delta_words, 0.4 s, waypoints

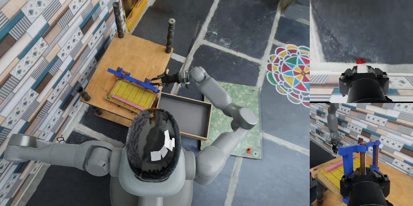R -13 1036 542, -94 33 0, -11 -32 94, 19. L -702 1438 166, -23 97 10, -37 0 -93, 30. Camera 1533, 2 93 36, 100 -2 0

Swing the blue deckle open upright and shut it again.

R left 24 down 12 near 50 tipaway 24 ccw 1 tipright 12 close 19 L tipaway 0 open 1
